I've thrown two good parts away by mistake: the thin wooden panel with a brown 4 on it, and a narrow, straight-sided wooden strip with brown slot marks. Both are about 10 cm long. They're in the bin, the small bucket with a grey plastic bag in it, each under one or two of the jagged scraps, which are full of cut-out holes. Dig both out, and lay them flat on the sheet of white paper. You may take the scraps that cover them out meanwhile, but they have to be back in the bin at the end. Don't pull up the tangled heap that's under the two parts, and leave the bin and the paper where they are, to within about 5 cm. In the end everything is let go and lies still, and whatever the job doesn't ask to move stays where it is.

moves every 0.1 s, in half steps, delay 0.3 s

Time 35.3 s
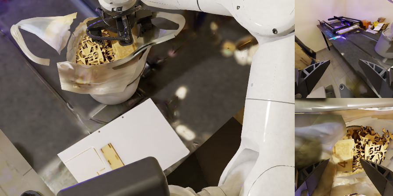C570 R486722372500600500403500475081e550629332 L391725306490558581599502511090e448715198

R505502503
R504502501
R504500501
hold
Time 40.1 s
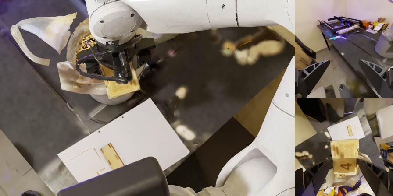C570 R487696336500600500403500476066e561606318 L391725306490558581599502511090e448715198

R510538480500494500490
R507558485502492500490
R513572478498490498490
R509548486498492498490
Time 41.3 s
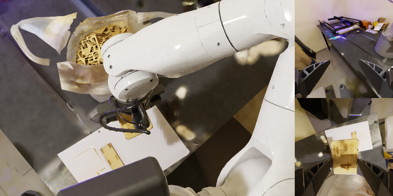C570 R493727324500600501408500461066e557616326 L391725306490558581599502511090e448715198

R506548493498494498490
R503562495502492500490
R509572488500492500490
R506550491
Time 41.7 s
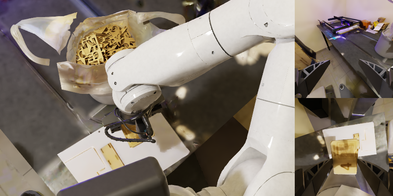C570 R494739322500600500410500456066e554623330 L391725306490558581599502511090e448715198

R505550495500494498490
R503564495500490500490
R508574490498490500490
R507548495
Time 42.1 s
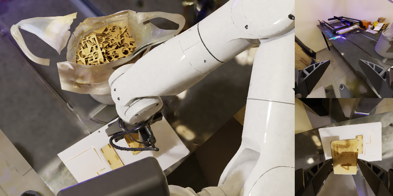C570 R495751321499600500412500452066e550630333 L391725306490558581599502511090e448715198

R503542497
R498546500502496500490
R503546497
R502536498
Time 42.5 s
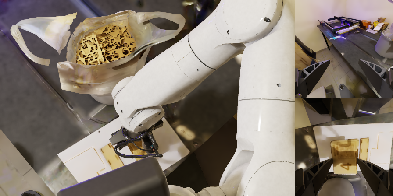C570 R496762319499600500414499449066e546638335 L391725306490558581599502511090e448715198

R500522500
R500518502
R498520502
R500520502
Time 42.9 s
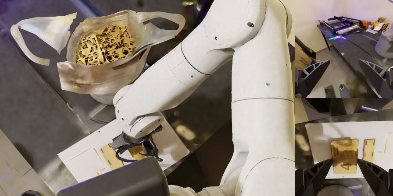C570 R497770318500600500415500447066e543643336 L391725306490558581599502511090e448715198

R498514502
R498512502
R498512502
R500512502
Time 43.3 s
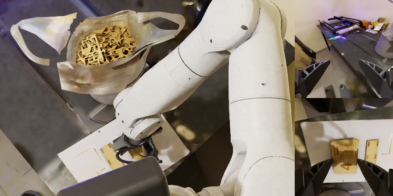C570 R497773318500600500415500447066e542645336 L391725306490558581599502511090e448715198

R500512502
R498508502
R498504502
hold
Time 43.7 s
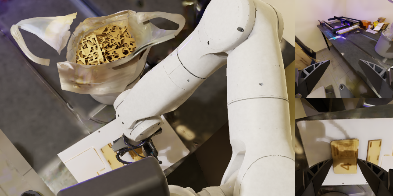C570 R497775318500600500415500447066e541647336 L391725306490558581599502511090e448715198

hold
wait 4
R500500500500500500514
R500500500500500500514
R500500500500500500510
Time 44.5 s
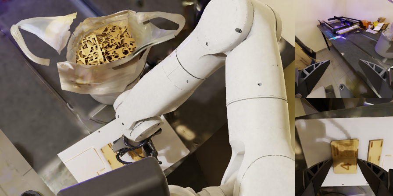C570 R496776318500600500415500447066e541647336 L391725306490558581599502511090e448715198

hold
hold
hold
hold
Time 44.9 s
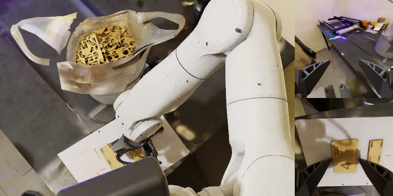C570 R496776318500600500415500447079e541647336 L391725306490558581599502511090e448715198

R500478500
R500456500
R500434500
R500422500
R498416500
R498416498
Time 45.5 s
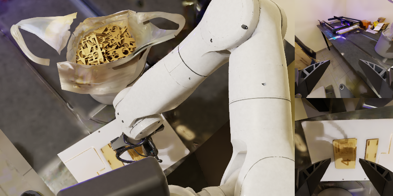C570 R497768319500600500415500447079e544641335 L391725306490558581599502511090e448715198

R498430500
R498444500
R500470498
R498490498
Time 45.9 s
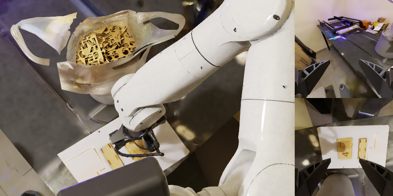C570 R496752319500600500415500447079e549631333 L391725306490558581599502511090e448715198

R500498498
hold
hold
hold
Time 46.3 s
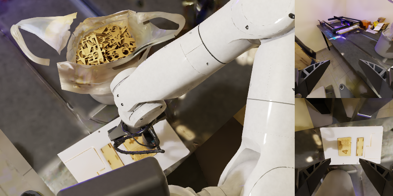C570 R496749319500600501415500447079e551628332 L391725306490558581599502511090e448715198

hold
hold
hold
hold
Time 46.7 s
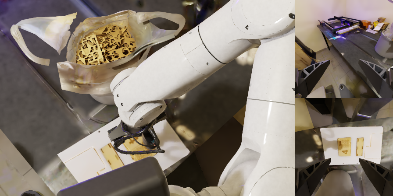C570 R496748319500600500415500447079e551628332 L391725306490558581599502511090e448715198

hold
hold
hold
hold
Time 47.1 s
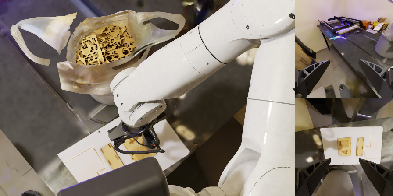C570 R496748319500600500415500447079e551628332 L391725306490558581599502511090e448715198

hold
hold
hold
hold
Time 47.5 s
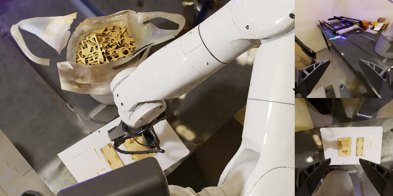C570 R496748319500600500415500447079e551628332 L391725306490558581599502511090e448715198

done
